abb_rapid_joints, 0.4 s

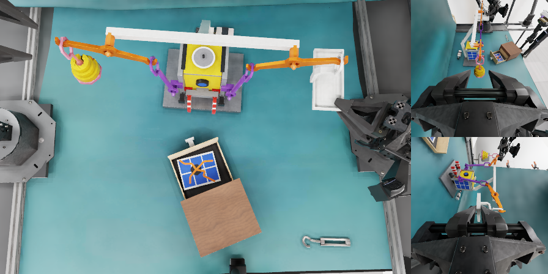R joints 70 -40 73 -76 96 33, 10 -257 227, 52 84 -14, 3 14 99, 10. L joints 90 -46 43 120 -95 -92, 114 290 308, -6 -86 -51, -100 6 2, 49. Camera -150 0 778, 20 -1 -98, -2 -100 0
T_ROB_R: MoveAbsJ [70.0,-39.8,73.1,-76.4,95.6,32.6], vmax, fine, tool0;
T_ROB_R: g_MoveTo 9.6;
T_ROB_L: MoveAbsJ [89.9,-45.7,42.6,120.1,-95.3,-91.8], vmax, fine, tool0;
T_ROB_L: g_MoveTo 49.3;

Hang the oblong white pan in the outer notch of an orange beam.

T_ROB_R: MoveAbsJ [65.0,-28.8,77.4,-83.8,95.1,47.6], vmax, fine, tool0;
T_ROB_R: g_MoveTo 0.0;
T_ROB_L: g_MoveTo 49.7;
